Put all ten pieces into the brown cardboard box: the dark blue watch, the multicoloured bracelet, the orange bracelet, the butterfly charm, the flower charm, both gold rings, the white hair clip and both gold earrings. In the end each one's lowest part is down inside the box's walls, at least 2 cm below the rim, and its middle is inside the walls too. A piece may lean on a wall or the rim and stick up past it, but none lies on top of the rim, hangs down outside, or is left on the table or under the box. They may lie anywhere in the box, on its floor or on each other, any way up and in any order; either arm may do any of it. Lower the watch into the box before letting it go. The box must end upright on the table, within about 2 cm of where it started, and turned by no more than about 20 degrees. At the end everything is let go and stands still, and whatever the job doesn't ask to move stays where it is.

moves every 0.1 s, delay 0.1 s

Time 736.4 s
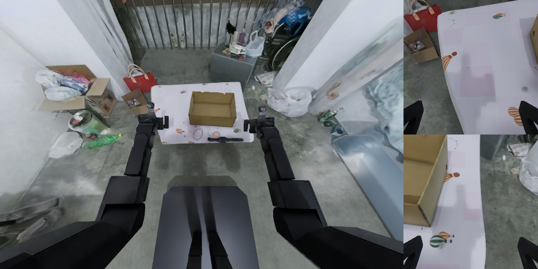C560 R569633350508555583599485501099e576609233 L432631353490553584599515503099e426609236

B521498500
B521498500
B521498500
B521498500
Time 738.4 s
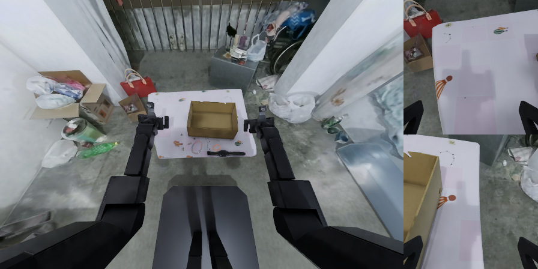C561 R573630347507555583599485501099e581606230 L436628350489553584599515503099e430606233

B521498500
B521498500
B521498500
B521498500
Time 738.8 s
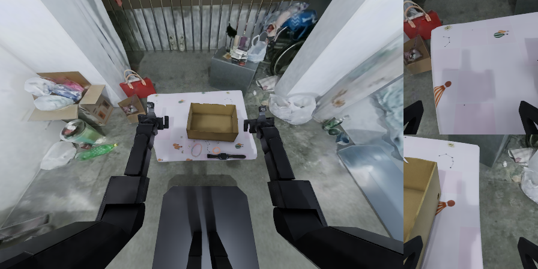C560 R577629347508555583599485501099e584605230 L440627351490553584599515503099e434604233

B521498500
B521498500
B521499500
B520499500
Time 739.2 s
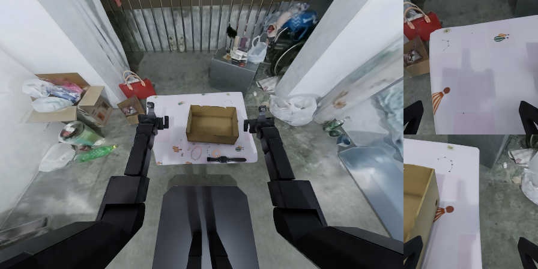C561 R574631347508555583599485501099e581607230 L437629351490553584599515503099e430607234

B520499500
B520498500
B520498500
B521498500
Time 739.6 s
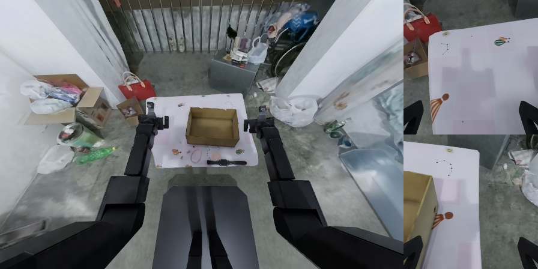C560 R571631346509555583599485500099e577607229 L434629351491553584599515502099e426607233

B521498500
B521498500
B521498500
B521498500
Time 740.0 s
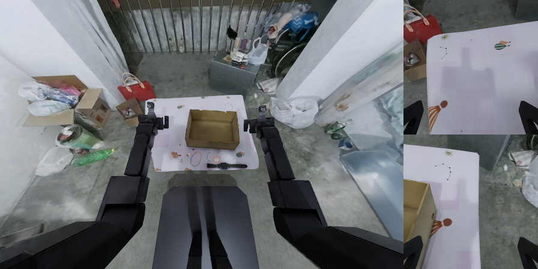C561 R575632349508555583599485501099e582608232 L438630352490553584599515503099e432607235

B521499500
B520499500
B520499500
B520498500
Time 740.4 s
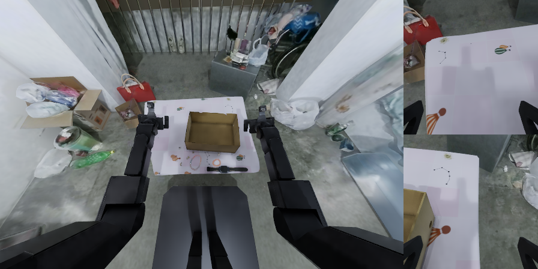C560 R573629347508555583599485501099e579604230 L436626351490553584599515502099e429604234

B521498500
B521498500
B521498500
B516499500
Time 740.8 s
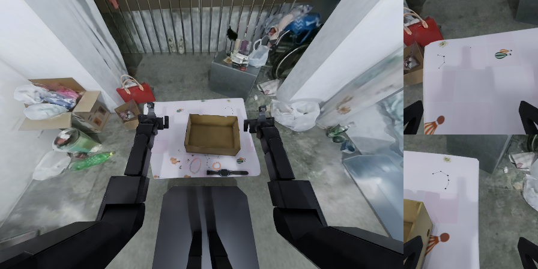C561 R573629346508555583599485501099e579605229 L435627350490553584599515502099e429604233

B511499500
B506499500
hold
hold
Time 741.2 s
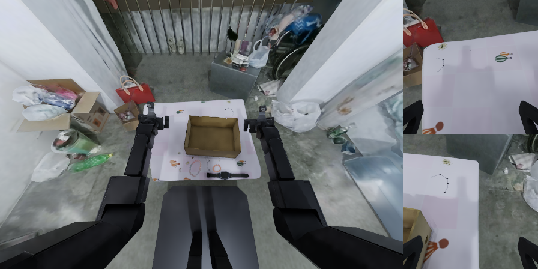C560 R574630348508555583599485501099e580606230 L437628352490553584599515502099e430605235

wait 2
R488500491498499500500
R476501481496497500500
R473501481497497501500
R468505478496496502500
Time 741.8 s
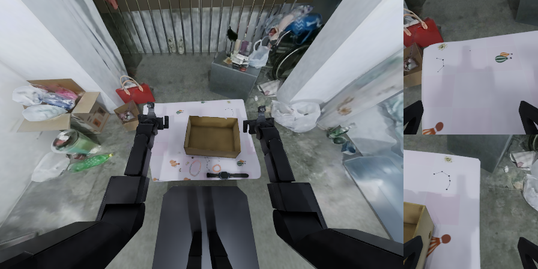C560 R571629345508557582599484502099e579606229 L437628352490553584599515502099e430605235

R468503477496496501500
R464501474496496501500
R461503473495496501460
R462502474495496501460
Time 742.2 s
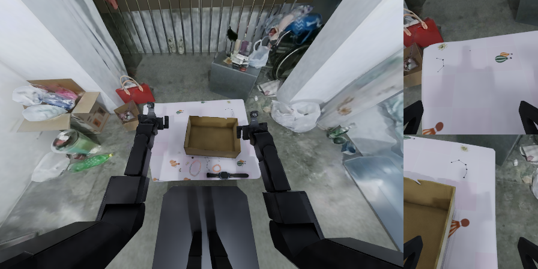C560 R561631336504562578599485507092e575607223 L437628352490553584599515502099e430605235

R463501474496496502460
R464501474496496502470
R463501473495496501486
R463500474495496501500
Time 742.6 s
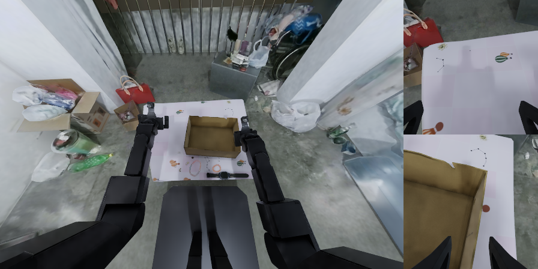C560 R549632327501568574598485512036e570608217 L437628352490553584599515502099e430605235

R463500474496496502500
R463501473496496502500
R464503473495496502500
R463503474495496502500e492499490
